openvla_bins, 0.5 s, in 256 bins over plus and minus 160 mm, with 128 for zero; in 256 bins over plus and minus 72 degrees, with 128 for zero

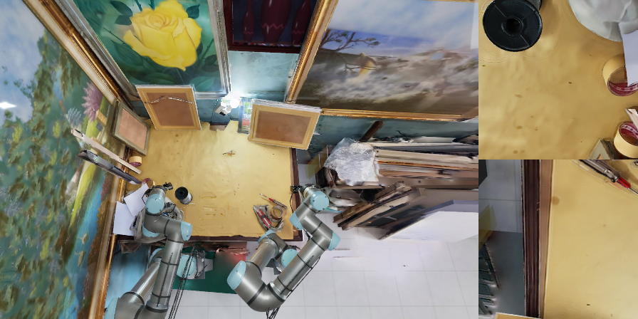R 344 144 1392, -1 -12 99, -100 4 -1, 87. L -434 146 1398, -22 -16 96, -94 28 -17, 60. Camera 1759, 0 -38 -93

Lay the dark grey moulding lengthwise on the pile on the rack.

128 128 128 128 128 128 253 56 92 151 141 96 91 176
